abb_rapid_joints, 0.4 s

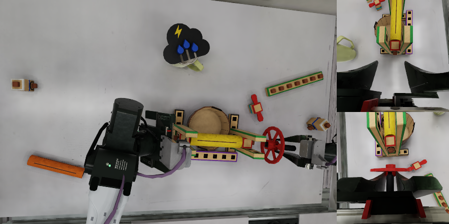R joints -7 105 77 -68 -54 -94, 326 -230 109, 3 80 -59, 99 -8 -6, 29. L joints -13 104 78 -45 54 73, 356 113 121, 2 -82 -57, -100 3 -7, 82. Camera 449 208 702, -5 -17 -98, 4 -99 16
T_ROB_R: MoveAbsJ [-7.2,105.0,77.1,-68.3,-53.7,-94.4], vmax, fine, tool0;
T_ROB_R: g_MoveTo 28.8;
T_ROB_L: MoveAbsJ [-12.7,104.2,77.8,-44.5,54.3,73.0], vmax, fine, tool0;
T_ROB_L: g_MoveTo 82.2;

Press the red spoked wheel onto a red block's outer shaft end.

T_ROB_R: MoveAbsJ [-4.2,104.4,75.1,-63.2,-56.3,-93.4], vmax, fine, tool0;
T_ROB_R: g_MoveTo 16.7;
T_ROB_L: MoveAbsJ [-12.6,105.4,77.3,-46.3,60.0,72.8], vmax, fine, tool0;
T_ROB_L: g_MoveTo 83.2;
